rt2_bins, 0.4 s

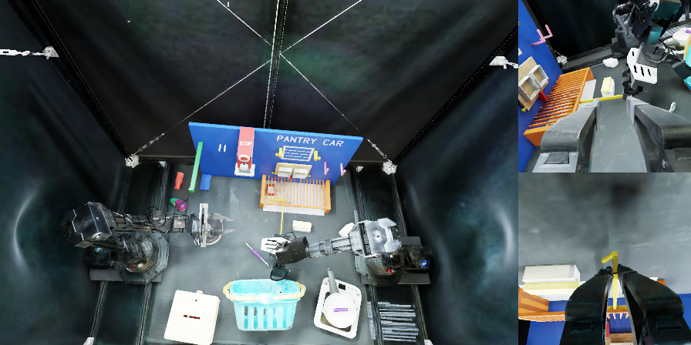R 79 -74 36, 49 -7 -87, 13 99 0, 4. L 82 123 183, 1 -100 -5, -96 1 -27, 25. Camera -231 66 1244, 45 -4 -89, 1 -100 5

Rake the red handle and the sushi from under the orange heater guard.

0 155 126 129 128 126 128 255 128 128 128 128 128 128 147
